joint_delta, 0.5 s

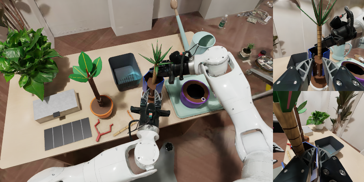R joints -59 -47 72 -80 23 20 68, 517 -159 223, 33 85 -42, 93 -36 1, 3. L joints 58 -74 -7 -109 -37 8 66, 418 -129 216, 94 -34 -9, -34 -94 0, 21. Camera 104 0 817, 48 -10 -87, -20 -98 0

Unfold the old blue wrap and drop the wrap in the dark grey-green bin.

R500500500500500500500497 L496499499515501487486479
